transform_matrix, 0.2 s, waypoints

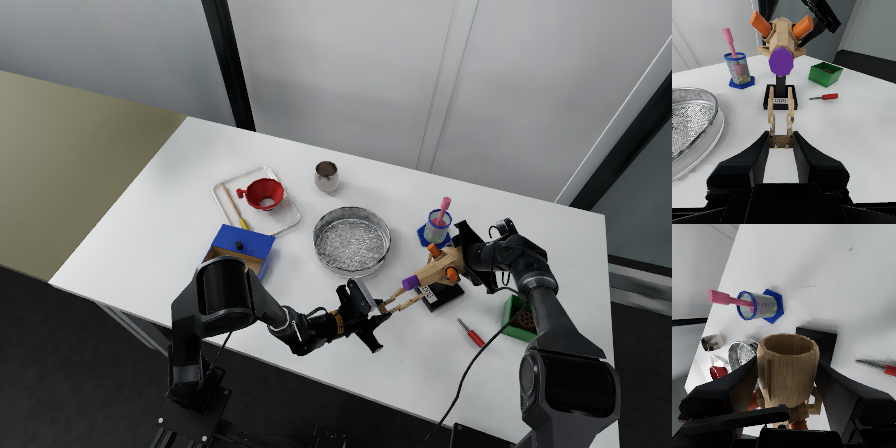R 417 -164 143, 38 34 -86, -58 -64 -51, 64. L 268 -25 71, 66 -61 -45, -68 -73 0, 29. Camera -109 -50 928, 55 19 -82, 33 -95 -1
right matrix: 0.727 -0.575 0.375 0.417 -0.685 -0.642 0.344 -0.164 0.043 -0.507 -0.861 0.143; gripper: 0.064
left matrix: 0.331 -0.679 0.655 0.268 -0.304 -0.734 -0.607 -0.025 0.893 0.002 -0.450 0.071; gripper: 0.029

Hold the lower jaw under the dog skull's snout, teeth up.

right matrix: 0.727 -0.585 0.359 0.416 -0.686 -0.638 0.350 -0.164 0.024 -0.501 -0.865 0.136; gripper: 0.052
left matrix: 0.332 -0.679 0.655 0.268 -0.305 -0.734 -0.607 -0.025 0.893 0.002 -0.451 0.071; gripper: 0.018
